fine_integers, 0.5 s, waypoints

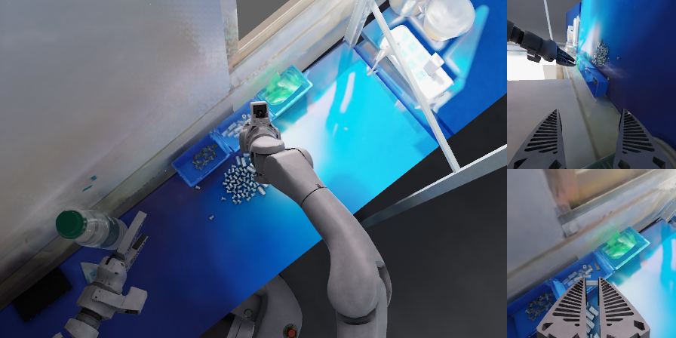R 646 95 118, 42 26 -87, 47 -88 -4, 24. L 281 255 150, 93 0 -37, -37 2 -93, 119. Camera 271 -54 1393, 20 8 -98, 38 -93 0
64627,9516,11766,-28057,-6869,-7352,2351,28074,25457,14952,-14601,14935,-9962,11918

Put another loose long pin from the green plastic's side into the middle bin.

67187,12342,5183,-26458,-10851,-7143,1804,28074,25457,14952,-14601,14935,-9962,11918
